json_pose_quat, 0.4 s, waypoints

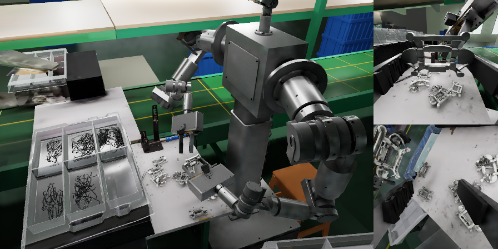R 278 25 174, 28 67 -69, 49 -72 -50, 58. L 285 131 183, 27 -96 0, -96 -27 1, 80. Camera 608 947 985, -28 -78 -56, -94 34 0
{"right": {"position": [0.278, 0.025, 0.174], "rotation": [0.324, -0.899, -0.190, -0.226], "gripper": 0.058}, "left": {"position": [0.285, 0.131, 0.183], "rotation": [0.432, 0.564, -0.425, 0.561], "gripper": 0.080}}

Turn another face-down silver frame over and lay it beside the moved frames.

{"right": {"position": [0.271, -0.009, 0.176], "rotation": [0.208, -0.905, -0.303, -0.213]}, "left": {"rotation": [0.431, 0.564, -0.425, 0.561], "gripper": 0.068}}
